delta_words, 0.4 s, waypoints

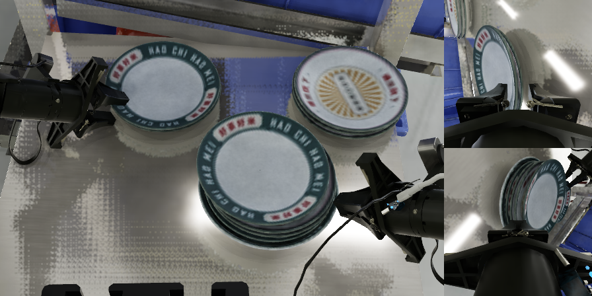R 193 665 379, -59 67 46, -52 -74 43, 0. L -145 727 583, 67 62 41, -51 79 -35, 30. Camera 762, 3 82 57, 100 -4 0

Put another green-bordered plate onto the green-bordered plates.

R left 8 up 1 away 7 tipaway 1 L left 3 up 21 near 19 cw 1 tipright 1 close 1
